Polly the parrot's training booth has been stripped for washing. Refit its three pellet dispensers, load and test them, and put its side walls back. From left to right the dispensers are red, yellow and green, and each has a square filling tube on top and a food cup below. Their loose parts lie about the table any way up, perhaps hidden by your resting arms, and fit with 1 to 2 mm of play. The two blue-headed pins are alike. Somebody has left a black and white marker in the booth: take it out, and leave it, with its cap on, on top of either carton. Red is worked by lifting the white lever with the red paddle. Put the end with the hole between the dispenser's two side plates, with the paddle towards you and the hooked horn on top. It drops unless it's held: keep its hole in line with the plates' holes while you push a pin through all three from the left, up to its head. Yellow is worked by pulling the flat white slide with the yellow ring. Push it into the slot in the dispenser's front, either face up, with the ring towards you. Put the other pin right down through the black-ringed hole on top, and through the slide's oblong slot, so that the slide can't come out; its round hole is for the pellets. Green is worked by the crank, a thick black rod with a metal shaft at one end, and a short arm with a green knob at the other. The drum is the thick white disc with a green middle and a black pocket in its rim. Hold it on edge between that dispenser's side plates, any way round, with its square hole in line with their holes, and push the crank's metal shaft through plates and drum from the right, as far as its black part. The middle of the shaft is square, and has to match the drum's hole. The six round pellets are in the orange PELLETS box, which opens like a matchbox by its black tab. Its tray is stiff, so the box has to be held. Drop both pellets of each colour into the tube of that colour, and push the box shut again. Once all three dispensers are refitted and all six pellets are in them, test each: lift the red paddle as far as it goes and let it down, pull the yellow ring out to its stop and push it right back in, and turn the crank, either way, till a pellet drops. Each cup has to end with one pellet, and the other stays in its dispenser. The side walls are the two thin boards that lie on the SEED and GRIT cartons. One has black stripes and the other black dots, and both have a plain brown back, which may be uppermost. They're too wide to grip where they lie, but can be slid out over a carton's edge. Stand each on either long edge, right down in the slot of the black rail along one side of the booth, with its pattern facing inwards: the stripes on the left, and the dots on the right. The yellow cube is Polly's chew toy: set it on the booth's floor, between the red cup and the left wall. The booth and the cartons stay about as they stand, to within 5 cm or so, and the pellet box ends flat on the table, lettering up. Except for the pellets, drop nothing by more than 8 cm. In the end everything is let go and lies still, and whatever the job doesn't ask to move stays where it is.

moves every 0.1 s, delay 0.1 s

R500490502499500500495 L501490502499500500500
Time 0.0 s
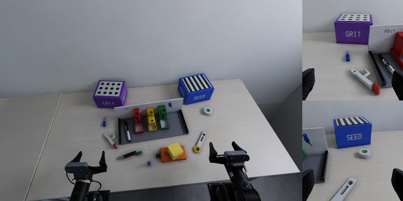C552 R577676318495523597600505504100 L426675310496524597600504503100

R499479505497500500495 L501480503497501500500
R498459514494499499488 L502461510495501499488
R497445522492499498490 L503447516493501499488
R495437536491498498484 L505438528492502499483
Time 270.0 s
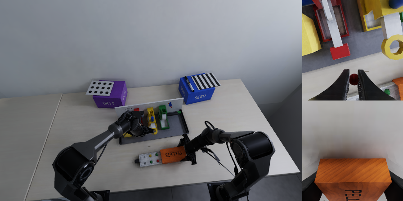C552 R533718319449586495513501401072 L480691348515595526598490482012

R501500503499505499490 L488470567520518502500
R501500504500505500490 L491483559516514503500
R500500504500505500490 L493494550512511504500
R500500503499505499490 L496507533507507503500
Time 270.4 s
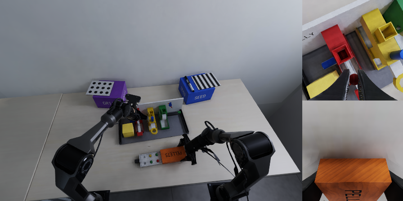C552 R533718319449586495513501401072 L475682367518589541593498464012

R501500503499504499490 L499515521504504502500
R501500503499505499490 L501519511503502500500
R501500504500505500490 L502519507
R501500504500504500490 L501515504
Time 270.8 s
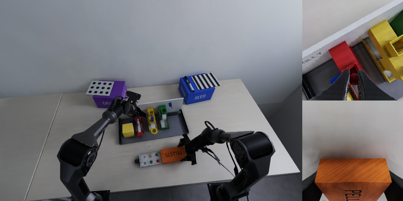C552 R533718319449586495513501401072 L475686372518588544592501461012

R500500503499505499490 L500511502
R501500503499504499490 L500508501
R500500504499505499490 L500507501
R501500504500505500490 L501506501
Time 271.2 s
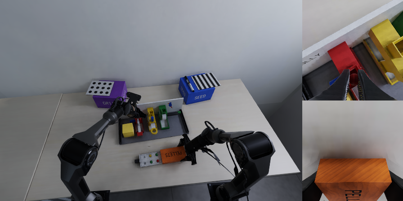C552 R533718319449586495513501401072 L475687372518588544592501461012

R501500504500505500490 L501506501
R501500504499505499490 L500506502
R501500503500504499490 L501506501
R500500503499505500490 L501506501
R500500504499505499490 L501506501
R500500503499505499490 L501506501
R500500504500505500490 L501506501
R501500504500505500490 L500505501
R501500504499505499490 L500504501
R501500503499504499490 L500502501
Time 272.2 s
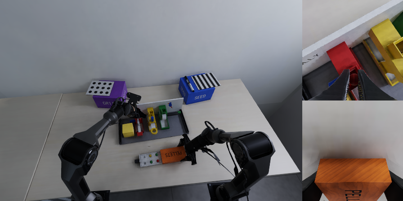C552 R533718319449586495513501401072 L475688372518588544592501461012

R500500503499505499490
R500500504500505500490
R501500504500504500490
R501500504499505499490 L499500500500500500514
R501500503499504499490 L499500500500500500512
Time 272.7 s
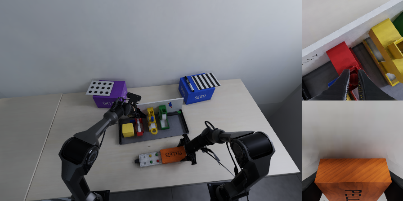C552 R533718319449586495513501401072 L475689372518588544592501460017

R500500504499505500490 L500500500500500500506
R500500504500505500490
R500500504500505499490
R500500503499504499490
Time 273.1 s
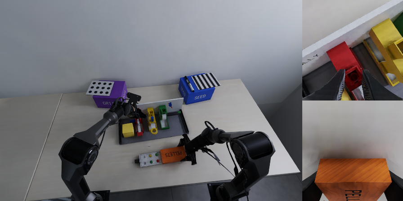C552 R533718319449586495513501401072 L475689372518588544592501460024

R501500503499505499490
R501500504500505500490
R501500504500505499490 L500489499
R500500504499505499490 L500478499
R501500503499505499490 L504482483496496501500
R501500504500505500490 L508488468493492501500
R501500504500505500490 L513503448488487502500
R500500504499505499490 L516516434485484503500
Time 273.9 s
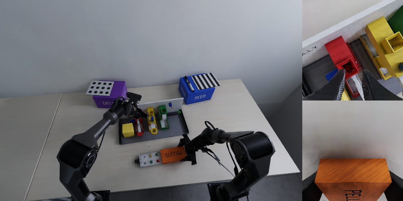C552 R533718319449586495513501401072 L477685365515591540594498467024

R501500503500504499490 L516524427483481504500
R500500504499505500490 L515526426483480504500
R501500504500505499490 L515525426483480503500
R500500504500505499490 L515524426483480503500
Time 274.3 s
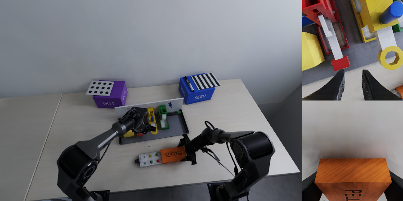C552 R533718319449586495513501401072 L484695342506597523599497488024

R500500503499505499490 L514522430484482503500
R501500504499505499490 L513521433485482503500
R501500504500505500490 L511517444487485503500
R501499504500505500490 L508515453489487503500
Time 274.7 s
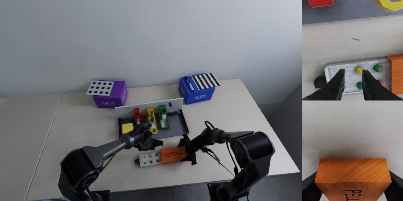C552 R533718319449586495513501401072 L490703321502600509600497507024

R501500504500505499490 L504511467492491503500
R501500503499504499490 L501509476494494503500
R500500504499505499490 L499505486496497502500
R500500504500505500490 L497503491497498502500
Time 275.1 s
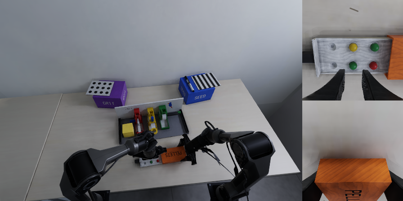C552 R533718319449586495513501401072 L493705313501600503599498514024

R500499504500505500490 L496502494498499502500
R501500504499505499490 L496502495498499502500
R501500503499504499490 L496502496
R500499504500505500490 L497501496
R500500504500505500490 L496501496
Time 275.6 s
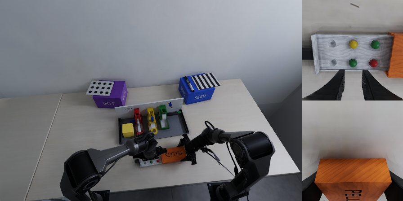C552 R533718319449586495513501401072 L493706313502600502599498515024

R500500503499505499490 L496501496
R501500503500504499490 L496501496
R501500504499505499490 L496501496
R501500504500505499490 L496501496
R500500504500505500490 L497501497
R501500504500505500490 L498501498
R501500504499505499490 L499501498
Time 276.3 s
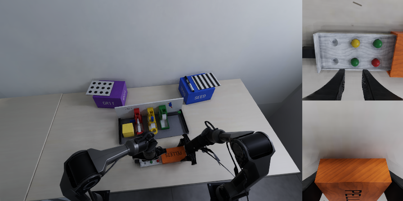C552 R533718319449586495513501401072 L492706312500600501599499516024

R501500503499504499490
R500500504499505499490
R500500504500505500490 L501510499
R500500504500505500490 L502517498
R501500504500505499490 L503517499
R501500503500504499490 L505515501
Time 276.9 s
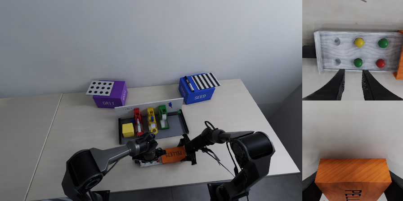C552 R533718319449586495513501401072 L491710311498600499599502516024

R501500503499504499490 L505513502
R501500504499505499490 L505512501
R500500504499505499490 L504511501
R500500504500505500490 L504510501
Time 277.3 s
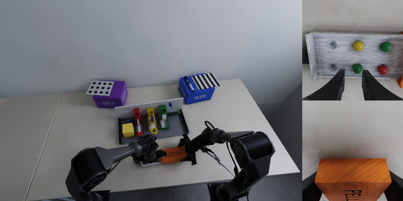C552 R533718319449586495513501401072 L492714311498600499599502516024

R501500504500505500490 L503508501
R501499504500505499490 L503507501
R501500503499504499490 L503508501
R500500503499505499490 L503507501
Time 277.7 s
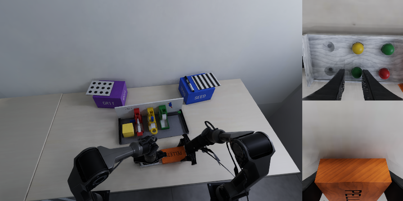C552 R533718319449586495513501401072 L492716311498600499599502516024

R500500504500505500490 L502504501
R501500504500505499490 L502502501
R501500504499505499490 L502501501
R501500504499505499490 L503500502
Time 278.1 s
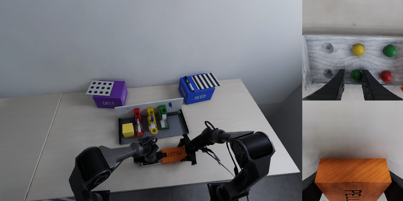C552 R533718319449586495513501401072 L492717311498600499599502516024

R501499504500505500490 L503500502
R501499504500505500490 L503500502
R500500504499505499490 L503500502
R500500504499505499490 L503500502
R500500504500505500490 L503500502
R501500504500505500490 L502499501
R501500504500505499490
R501500503500504499490
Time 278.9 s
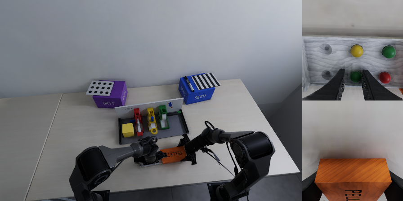C552 R533718319449586495513501401072 L492718311499600500599501516024

R501500503499504499490
R501500504499505499490 L501501500
R500500504499505499490 L501503500
R500499504500505500490 L501504500
R501499504500505500490 L500505500
R501500504500505499490 L499504499
R500500504500504499490 L499503499
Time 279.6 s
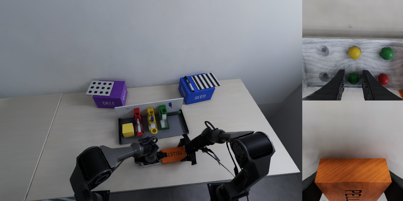C552 R533718319449586495513501401072 L493718312500600500599500516024

R500500504499505499490 L498503499500501501495
R501500504499505499490 L498503499500501501495
R501499504500505500490 L498503499500500501492
R501499504500505500490 L497503499499500501492
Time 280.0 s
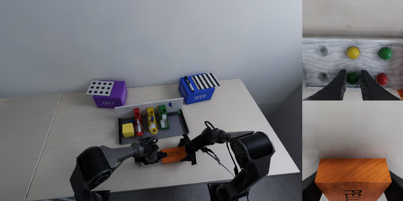C552 R533718319449586495513501401072 L493718312500600501599500516017

R500500504500505499490 L497503499499500501493
R500500504500505499490 L497503499500501501494
R500500504499505499490 L498503499500500501495
R501500504499505499490 L497503499499500501495
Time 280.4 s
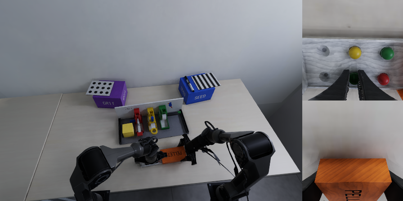C552 R533718319449586495513501401072 L493718312500600501599500516012

R501499504500505500490 L497503499500500501495
R501499504500505500490 L497499499500501501506
R500500504500505499490 L497495499
R500500504500504499490 L497489499
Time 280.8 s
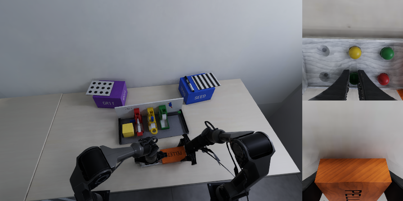C552 R533718319449586495513501401072 L493718312500600501599500516012

R501500504499505499490 L498484499
R501499504499505500490 L498480500
R501499504500505500490 L499479501
R500500504500504499490 L499485501
